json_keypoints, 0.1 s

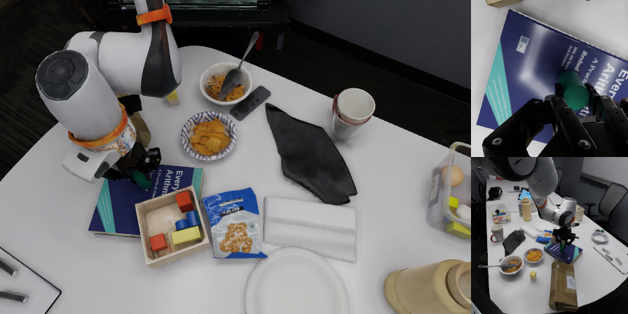R 652 -63 91, -1 0 -100, -29 96 1, 31. Camera 922 167 732, -45 -2 -89, -2 100 -1
{"arm": {"points": [653.2, -63.3, 211.3, 659.6, -87.4, 91.2, 644.9, -38.5, 91.4]}}

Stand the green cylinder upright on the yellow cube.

{"arm": {"points": [641.2, -61.3, 270.2, 643.7, -70.0, 150.1, 637.8, -50.7, 150.3]}}
